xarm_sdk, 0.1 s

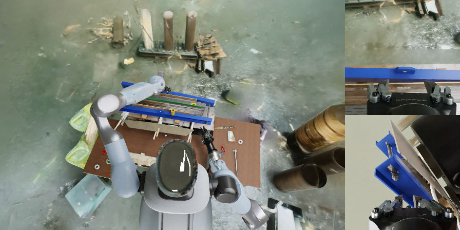R 437 -180 582, 90 38 20, -7 59 -81, 22. L 685 100 691, 47 -11 -88, -22 -98 0, 72. Camera -101 0 1794, 46 3 -88, 4 -100 -2
right.set_servo_cartesian([437.4, -180.1, 581.7, -76.3, 34.0, -59.5])
right.set_gripper_position(181)
left.set_servo_cartesian([685.4, 100.2, 690.8, 179.9, -28.8, -12.5])
left.set_gripper_position(591)

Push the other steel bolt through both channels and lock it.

right.set_servo_cartesian([418.2, -162.3, 570.5, -86.5, 25.2, -53.1])
left.set_servo_cartesian([685.6, 100.3, 690.9, 180.0, -28.8, -12.5])
left.set_gripper_position(592)
